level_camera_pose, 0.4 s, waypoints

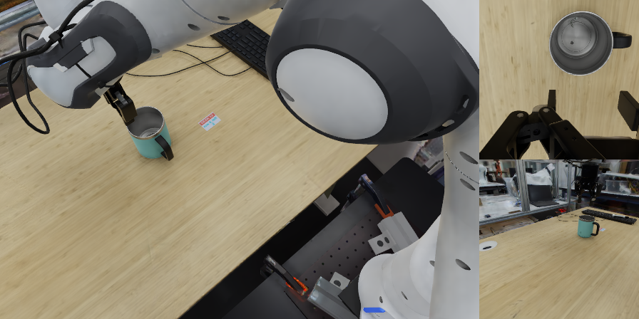R -253 641 446, -2 100 1, 65 3 -76, 65. Camera 842, 0 89 46, 100 0 0
R437660362498600501565503424065

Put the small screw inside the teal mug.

R439657357500600500564500423088
